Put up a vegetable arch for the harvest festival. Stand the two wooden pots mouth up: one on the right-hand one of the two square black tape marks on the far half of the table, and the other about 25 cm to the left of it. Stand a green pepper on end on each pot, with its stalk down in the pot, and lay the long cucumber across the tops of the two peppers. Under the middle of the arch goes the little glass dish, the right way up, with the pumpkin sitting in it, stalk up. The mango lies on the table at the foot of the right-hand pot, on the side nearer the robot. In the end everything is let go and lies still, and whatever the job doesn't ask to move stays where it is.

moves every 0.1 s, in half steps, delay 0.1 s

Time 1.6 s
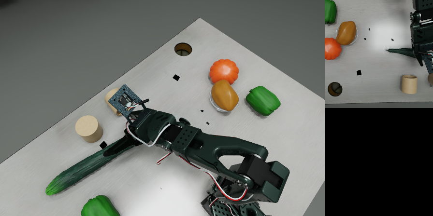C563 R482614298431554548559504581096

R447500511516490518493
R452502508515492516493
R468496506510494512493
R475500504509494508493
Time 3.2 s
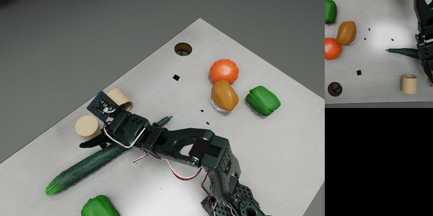C563 R467618301419533548552502586081

R496494499
R497494500
hold
hold
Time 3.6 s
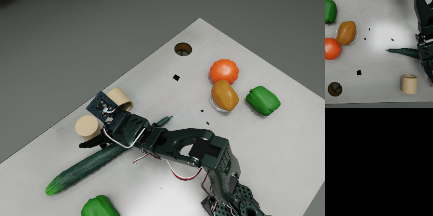C563 R466617301418532548551502586081

hold
R486520506
R472540512
R472550512
R475542509
R483534506500498500500
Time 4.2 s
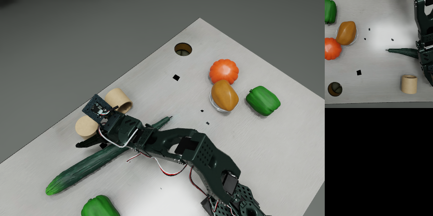C563 R461626304418532547550502586081

R490528505500500497500
R496514502500500497495
R500504500499500499495
R500502500499500499493
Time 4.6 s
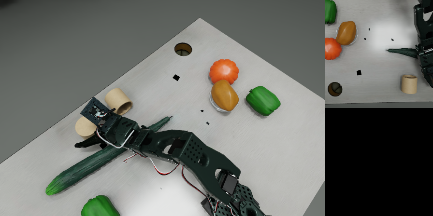C563 R459629304418531547550501587077

R500504500499500499493
R500502500499500499493
R501504499499500499493
R501504499499500499493
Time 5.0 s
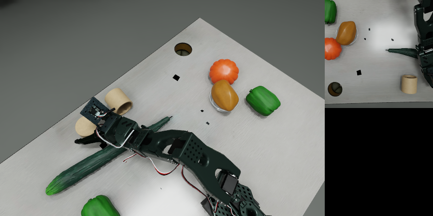C563 R459629304418531547550501587068

R500502500499500499493
R500502500500500500493
R500502500500500500493
R500500500500500500493
